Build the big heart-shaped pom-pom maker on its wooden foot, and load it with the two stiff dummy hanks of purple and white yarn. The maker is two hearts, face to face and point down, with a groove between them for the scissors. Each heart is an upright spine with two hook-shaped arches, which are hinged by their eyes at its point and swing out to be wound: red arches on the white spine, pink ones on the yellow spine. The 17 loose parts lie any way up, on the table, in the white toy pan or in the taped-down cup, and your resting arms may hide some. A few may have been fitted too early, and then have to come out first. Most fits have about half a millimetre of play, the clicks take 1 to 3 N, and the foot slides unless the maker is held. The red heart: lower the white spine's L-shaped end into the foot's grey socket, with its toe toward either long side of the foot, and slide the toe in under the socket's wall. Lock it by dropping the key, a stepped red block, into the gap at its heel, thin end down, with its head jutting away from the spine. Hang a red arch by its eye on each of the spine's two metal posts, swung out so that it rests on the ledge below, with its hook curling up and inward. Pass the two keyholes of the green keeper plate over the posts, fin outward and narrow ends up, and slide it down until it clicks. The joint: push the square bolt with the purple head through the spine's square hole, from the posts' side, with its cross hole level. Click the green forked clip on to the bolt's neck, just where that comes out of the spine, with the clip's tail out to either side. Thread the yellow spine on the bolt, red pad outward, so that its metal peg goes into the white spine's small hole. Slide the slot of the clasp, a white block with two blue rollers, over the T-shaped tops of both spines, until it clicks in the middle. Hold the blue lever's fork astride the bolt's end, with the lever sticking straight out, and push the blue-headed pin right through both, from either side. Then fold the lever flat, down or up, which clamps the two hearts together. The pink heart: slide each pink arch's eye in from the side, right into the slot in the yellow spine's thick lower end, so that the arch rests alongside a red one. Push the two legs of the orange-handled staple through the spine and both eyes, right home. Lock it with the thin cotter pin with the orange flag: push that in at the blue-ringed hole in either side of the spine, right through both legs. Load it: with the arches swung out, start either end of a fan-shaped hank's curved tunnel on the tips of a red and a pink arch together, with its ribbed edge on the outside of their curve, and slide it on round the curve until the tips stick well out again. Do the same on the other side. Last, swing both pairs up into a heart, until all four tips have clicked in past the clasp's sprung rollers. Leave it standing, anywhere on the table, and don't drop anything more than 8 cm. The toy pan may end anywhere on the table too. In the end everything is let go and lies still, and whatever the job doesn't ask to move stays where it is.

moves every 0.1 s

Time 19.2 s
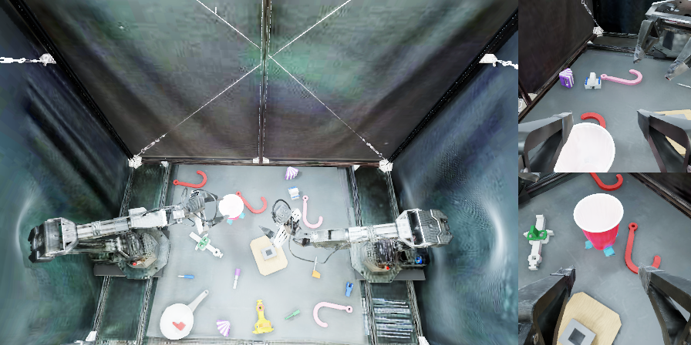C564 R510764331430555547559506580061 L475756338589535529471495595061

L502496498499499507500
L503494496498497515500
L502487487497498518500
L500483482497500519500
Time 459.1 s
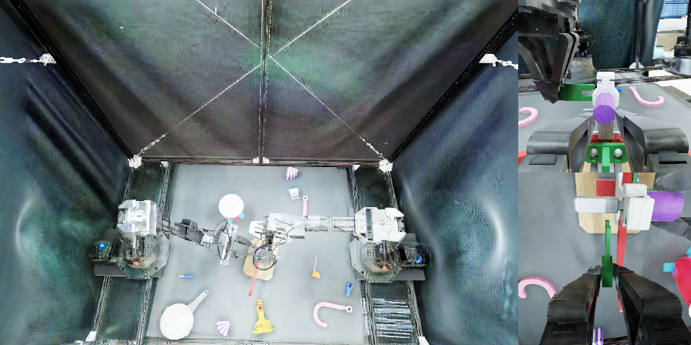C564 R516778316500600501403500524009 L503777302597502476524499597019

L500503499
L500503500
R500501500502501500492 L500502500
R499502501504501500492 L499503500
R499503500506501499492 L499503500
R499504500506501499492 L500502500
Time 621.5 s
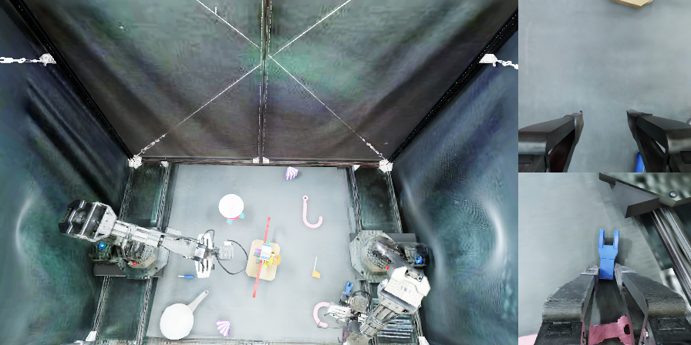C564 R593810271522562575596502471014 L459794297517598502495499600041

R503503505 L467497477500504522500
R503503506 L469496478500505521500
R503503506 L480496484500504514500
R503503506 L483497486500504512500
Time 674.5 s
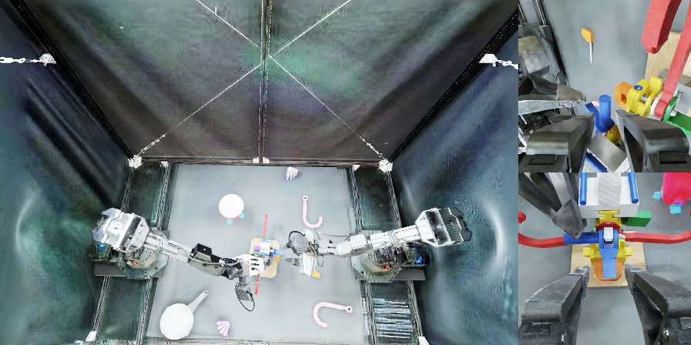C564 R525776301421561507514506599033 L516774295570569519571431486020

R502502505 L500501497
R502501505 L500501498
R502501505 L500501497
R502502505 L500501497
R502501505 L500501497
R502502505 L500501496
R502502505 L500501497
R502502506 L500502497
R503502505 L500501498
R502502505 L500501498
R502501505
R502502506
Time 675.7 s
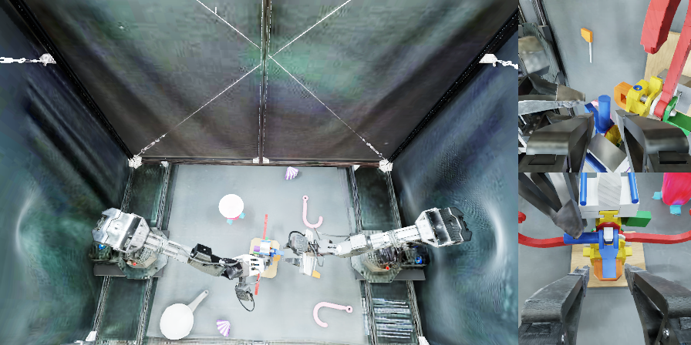C564 R525776301421561507514506599033 L516774295570569519571431486020

R502503505 L500501498
R502502505
R503502505
R502502505
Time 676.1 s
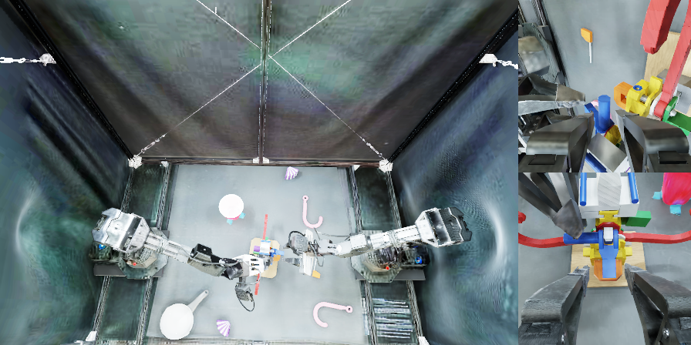C564 R525776301421561507514506599033 L516774295570569519571431486020

R502502505
R509496505 L490490496
R517490504 L479480494
R515492504 L481479494
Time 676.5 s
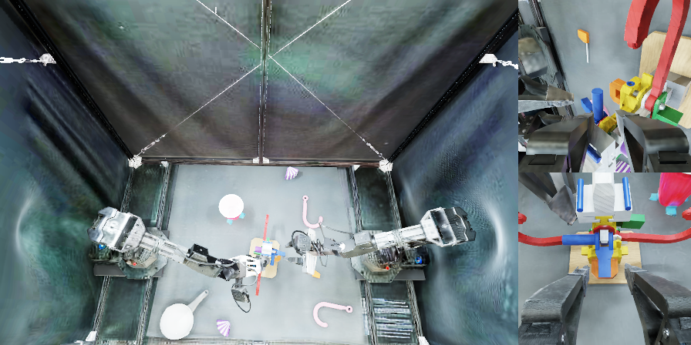C564 R528774302421561508514504599033 L512772294569569519572432485020

R517494502499503499467 L480473495500500499535
R520493502500502499467 L477469497500499499535
R518495501501502499480 L481472496500499498521
R513501504502503500500 L483469500496498496500
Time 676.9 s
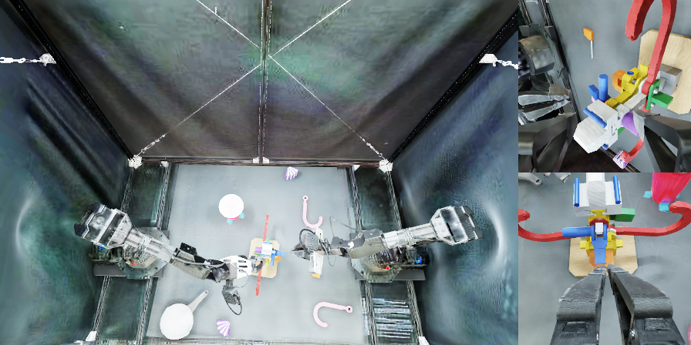C564 R533771302421561510516505599000 L505764292570569520571431486053

R509507506504503501500 L484465504493496495500
R507508508505502501500 L485460507492495494500
R506506508507501503500 L486468508488494492500
R505504507507502505500 L489474510484493491500
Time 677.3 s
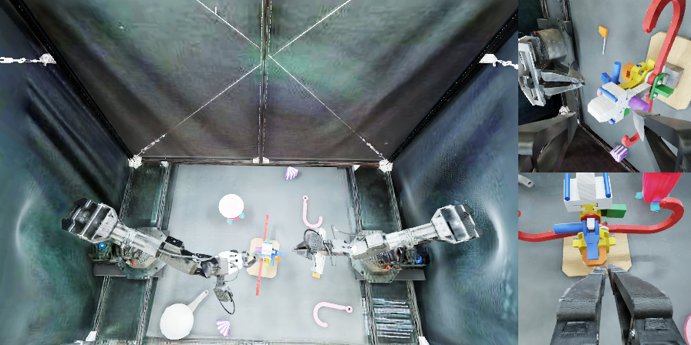C564 R535772304419557515520502598000 L500753293574566516567426498053

R503501503507500508500 L491482510481492490500
R501499499507497509500 L494488512479492490500
R500497495505495510500 L496493510479493490500
R499496491504494511500 L498495509479493490500
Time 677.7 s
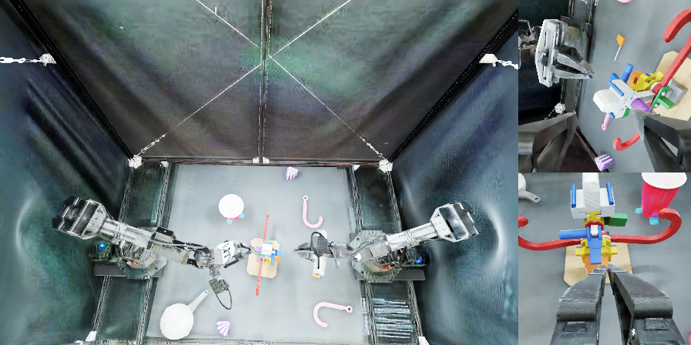C564 R534770302412546515518502598000 L498750296580559507557421522053

R487504496504495507500 L498498508479493491500
R475512502504497503500 L499500506479494491500
R480512506504499500500 L500502506479495491500
R488503507503500501500 L500503505479495492500
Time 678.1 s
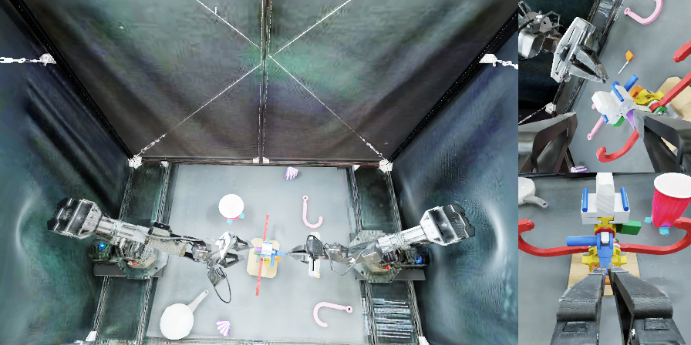C564 R529773301410542511513501599000 L497751297586551499546424546053

R496500505 L500504504478496492500
R497498505 L500504504478496492500
R498499506 L499506504479496493500
R498498506 L499506504479496493500
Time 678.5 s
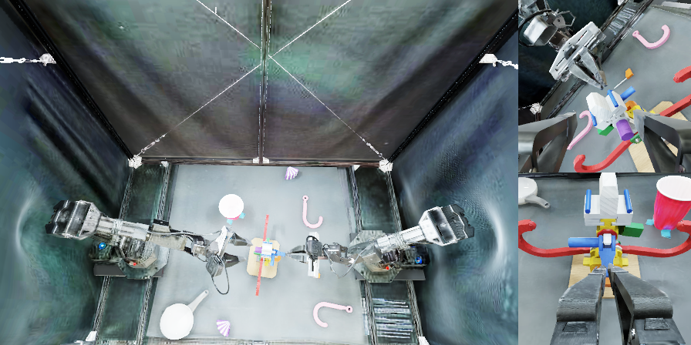C564 R529773300410542511512500599000 L497753297590543490538435566053

R498499506 L499507504477496493500
R498499506 L500507504476496493500
R499499506 L499509505477496494500
R498498506 L499510505478497494500
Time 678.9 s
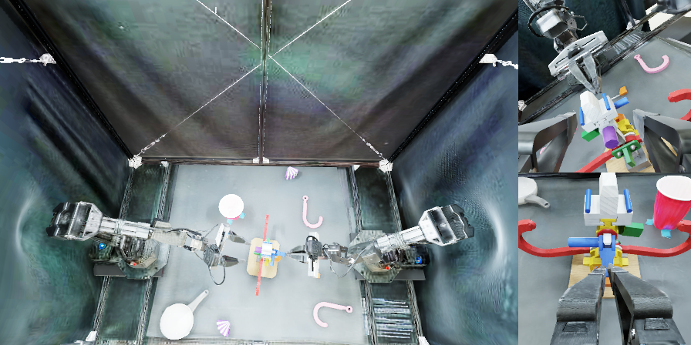C564 R529773300410542511512500599000 L496755297594531483531453583053

R498498506 L499512505477497494500
R498498506 L499513505477497494500
R498498506 L498515508477497494500
R498498506 L498515509477497494500
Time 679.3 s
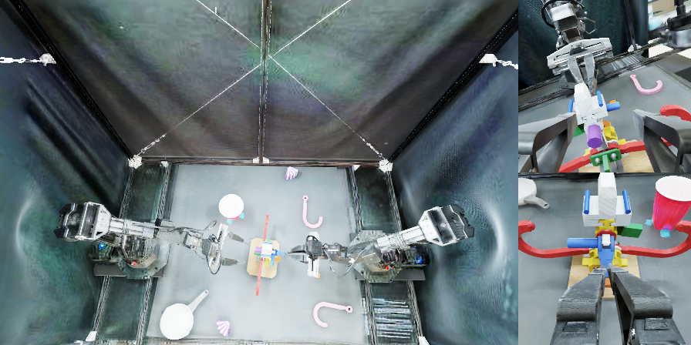C564 R528773301410541511512500599000 L495759298596520478527473593053

R499499505 L499520512478496494500
R499499503 L500525514479495493500
R500500503 L502526514485494495500
L503523513492494497500
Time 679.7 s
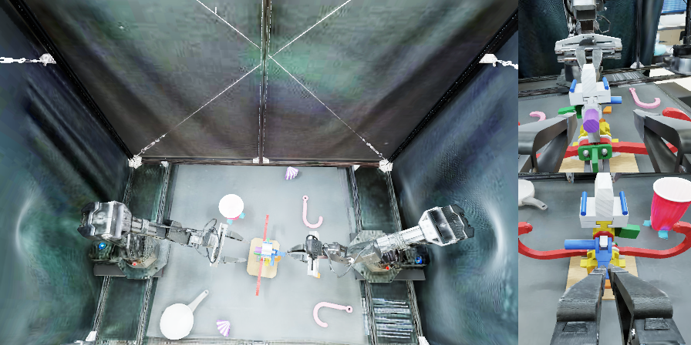C564 R528773302410541512513500599000 L495767301598506480520496598053

L502521510496496499500
L502517508499497499500
L501514508499497499500
L500512507500497499500
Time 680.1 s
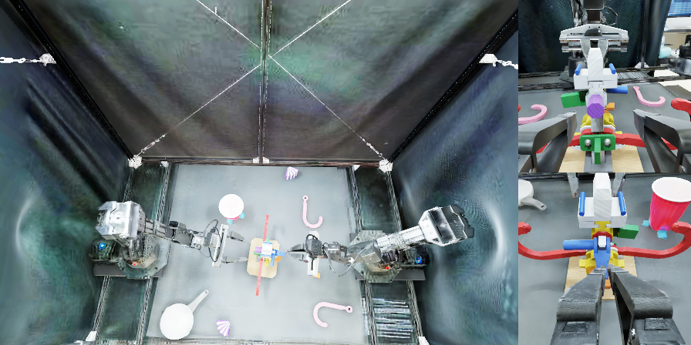C564 R528773302410541512513500599000 L496773302598504482518498598053

L500510507500497499500
L500511506
L500510506499497500500
L500509506
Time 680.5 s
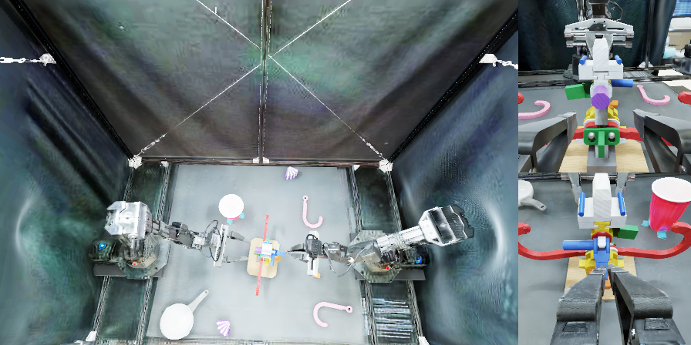C564 R528773302410541512513500599000 L497775304599504484516499599053

L500506505
L500503502
L499502502
L499501502
hold
L500501502
hold
L499501502
L499501502
L499501502
L499501502
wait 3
L506501502
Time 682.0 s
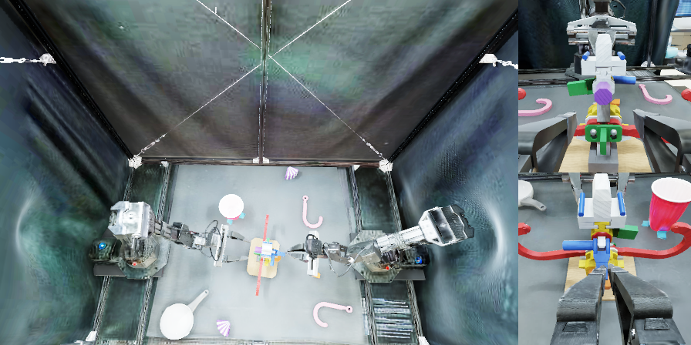C564 R528773302410541512514500599000 L497777304599504486514500599053

L512501502
L513500502
L512499501
L511499500
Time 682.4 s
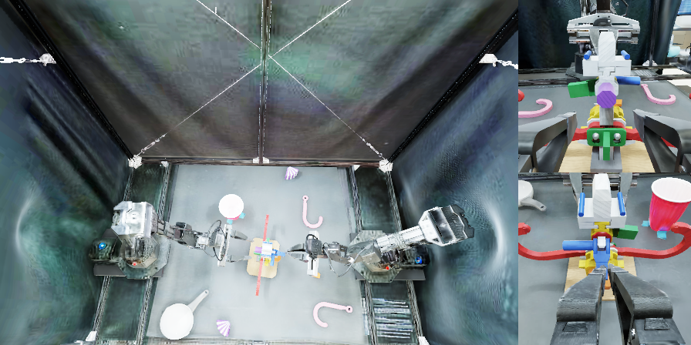C564 R528773302410541512514500599000 L500777305599504486514499599053

L511499499
L511499499
L511498497
L511498497
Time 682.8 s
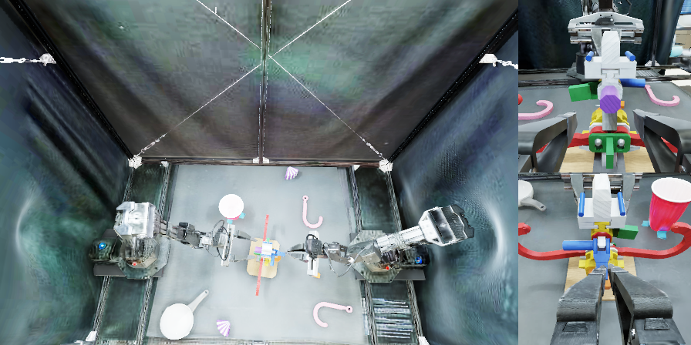C564 R528773302410541512514500599000 L503778305599504487513499599053

L509498497
L506498498
L504498498
L502498498
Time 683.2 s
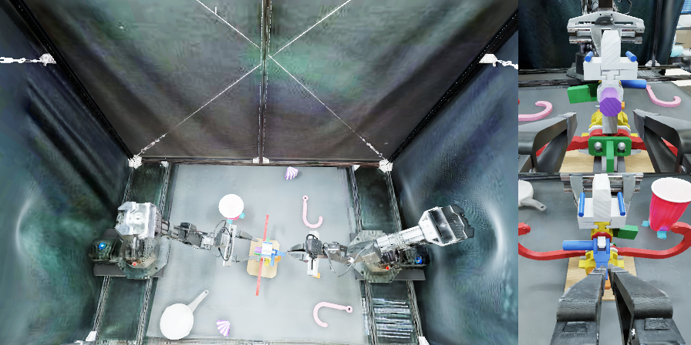C564 R528773302410541512514500599000 L504778305599504487513499599053

L502497498
L502498498
L503496498
L502498498
L502497498
L502497498
L502497498
L502497498
L502497498
L502497498
L502497498
L504495496
L505494495
L504494496
L503494497
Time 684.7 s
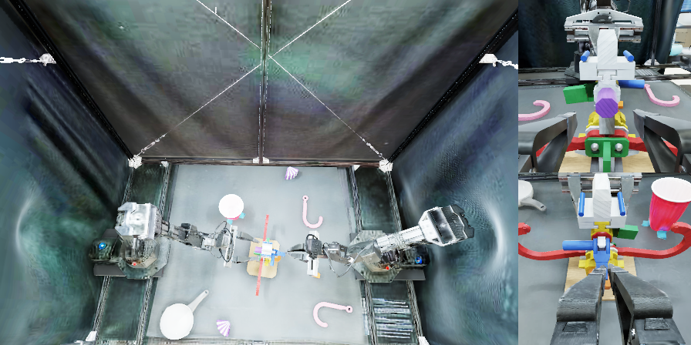C564 R528773302410541512514500599000 L505778304599505486514499599053

L503493499
L502493499
L502494499
L502493499
L502494499
L502494499
L502494499
L502493499
L502493499
L502494499
L501494499
L502493498
L502493499
L502494499500500498460
L502494498500501498460
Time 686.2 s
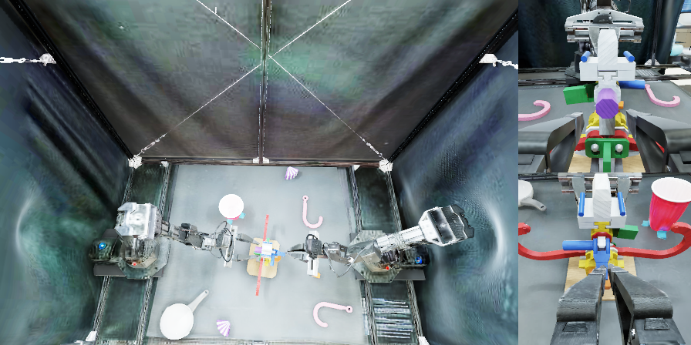C564 R528773302410541512514500599000 L505778304599505486514499599030

L501493498500501498470
L502494499500500498489
L502494500500500498492
L502494500500500498492
L502494499500500498492
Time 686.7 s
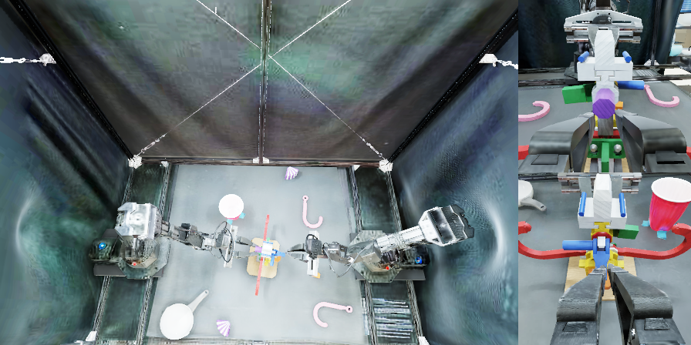C564 R528773302410541512514500599000 L505778304599505486514499599018

L502494500
L502494500
L501495500
L502494499
L501495499
L502494500
L502495500
L501494499
L502494500
L502494500
L501495500
L502494499
L502494499
L502494500
L501496500
L502498499
L502497499
L502497499
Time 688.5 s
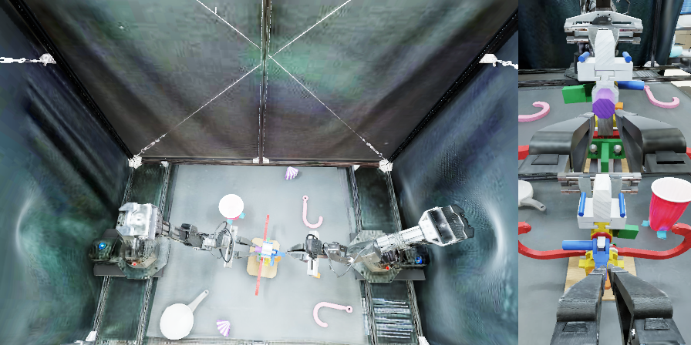C564 R528773302410541512514500599000 L505778304599504486514500599017

L501497499
L501497500
L502496500
L502495500
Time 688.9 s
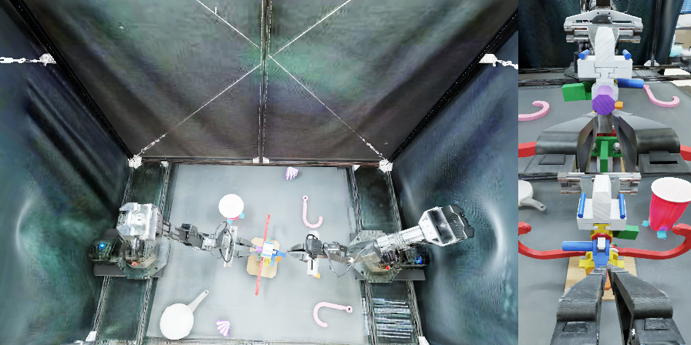C564 R528773302410541512514500599000 L505778304599504486514500599011

L502495500
L501496500
L502495500
L501495500
L501496500
L502495499
L502495500
L502495500
L502495500
L501496500
L501496500
R500502497501501503500 L502495500
R500504494501502506500 L502495499
R500508493501501504500 L501496499
R499511494 L502495500
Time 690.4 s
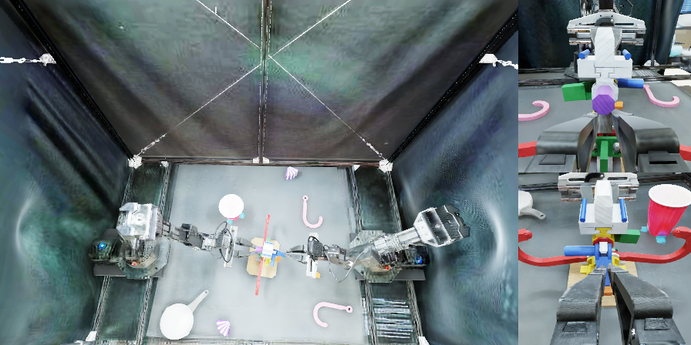C564 R527772301408536515516501599000 L505778304599505486514500599011

R500513498 L502495500
R501513498 L502495500
R501513498 L501496500
R502514499 L502495499
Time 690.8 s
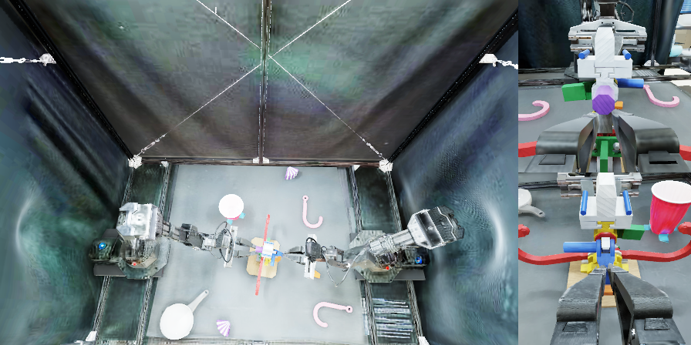C564 R526776301408535515516501599000 L505778304599505486514500599011

R501514500 L501495499
R500514500 L502495500
R499516501 L502495500
R498515502 L502495500
